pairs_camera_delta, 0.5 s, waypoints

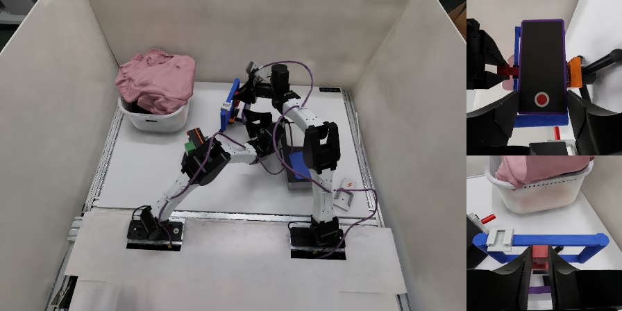R 15 -254 1033, -94 -18 28, 30 -83 47, 20. L 60 -166 1067, -26 -81 53, 12 51 85, 68. Camera 988, 2 -48 -87

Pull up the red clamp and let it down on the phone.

R: position x=+0 y=-11 z=-22 rotation rx=-0.5 ry=+0.0 rz=+0.0 grip=-20 | L: position x=-17 y=-2 z=+5 rotation rx=+0.8 ry=+1.0 rz=+1.1 grip=-17
